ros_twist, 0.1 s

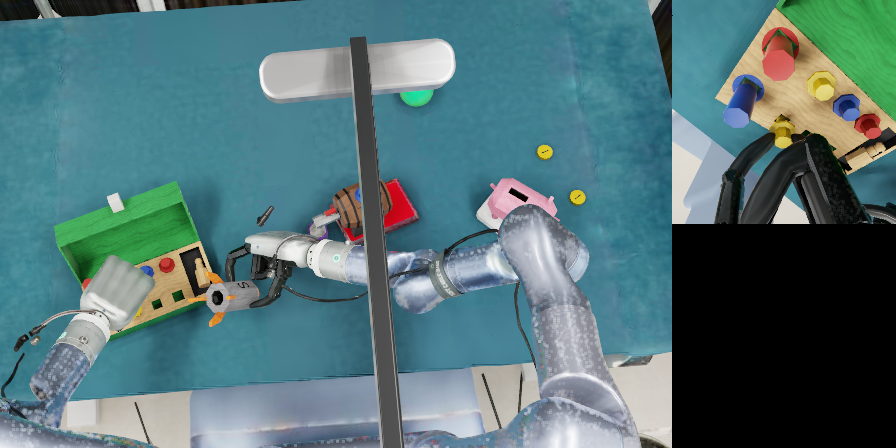R 312 139 71, -61 71 -35, 78 61 -13, 44, tips -12 90 124, -24 127 146, -25 78 85, -39 80 71, -56 81 63. L 311 317 54, -14 -21 -97, 84 -55 0, 14, tips 29 95 116, 53 112 138, 40 78 77, 54 79 64, 69 81 54. Camera -60 29 1331, 35 -3 -94, -9 -100 0

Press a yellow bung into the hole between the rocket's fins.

right_twist: {linear: {x: 0.000, y: 0.000, z: 0.000}, angular: {x: 0.00, y: 0.00, z: 0.00}}
right_gripper: {position: 0.000}
right_thumb: {thumb_x: 0.000, thumb_y: 0.000, thumb_z: 0.000}
right_index: {index_x: 0.000, index_y: 0.000, index_z: 0.000}
right_middle: {middle_x: 0.000, middle_y: 0.000, middle_z: 0.000}
right_ring: {ring_x: 0.000, ring_y: 0.000, ring_z: 0.000}
right_little: {little_x: 0.000, little_y: 0.000, little_z: 0.000}
left_twist: {linear: {x: 0.006, y: -0.022, z: 0.092}, angular: {x: -0.42, y: -0.14, z: 0.10}}
left_gripper: {position: 0.000}
left_thumb: {thumb_x: 0.000, thumb_y: 0.000, thumb_z: 0.000}
left_index: {index_x: 0.000, index_y: 0.000, index_z: 0.000}
left_middle: {middle_x: 0.000, middle_y: 0.000, middle_z: 0.000}
left_ring: {ring_x: 0.000, ring_y: 0.000, ring_z: 0.000}
left_little: {little_x: 0.000, little_y: 0.000, little_z: 0.000}
